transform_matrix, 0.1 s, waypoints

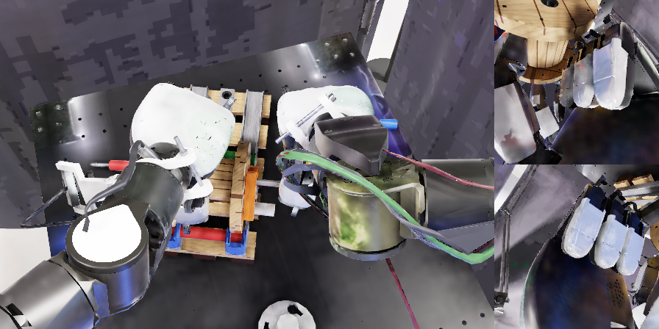R 449 -63 108, 9 49 -87, -92 37 11, 11, tips 33 88 68, 33 51 73, 25 75 6, 39 75 -6, 52 74 -22. L 489 38 116, 6 -28 -96, 90 -39 17, 47, tips 22 -105 71, 21 -31 74, 23 -72 9, 39 -70 -3, 56 -67 -12. Camera 171 74 698, 47 -14 -87, -29 -96 0
right matrix: -0.380 -0.921 0.090 0.449 -0.789 0.373 0.487 -0.063 -0.482 0.114 -0.869 0.108; gripper: 0.011; thumb: 0.033 0.088 0.068; index: 0.033 0.051 0.073; middle: 0.025 0.075 0.006; ring: 0.039 0.075 -0.006; little: 0.052 0.074 -0.022
left matrix: 0.422 0.904 0.062 0.489 0.876 -0.389 -0.283 0.038 -0.232 0.174 -0.957 0.116; gripper: 0.047; thumb: 0.022 -0.105 0.071; index: 0.021 -0.031 0.074; middle: 0.023 -0.072 0.009; ring: 0.039 -0.070 -0.003; little: 0.056 -0.067 -0.012

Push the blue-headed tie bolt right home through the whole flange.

right matrix: -0.380 -0.921 0.088 0.450 -0.793 0.373 0.481 -0.059 -0.476 0.113 -0.872 0.108; gripper: 0.000
left matrix: 0.426 0.902 0.065 0.489 0.874 -0.391 -0.289 0.039 -0.236 0.180 -0.955 0.116; gripper: 0.059; thumb: 0.022 -0.106 0.071
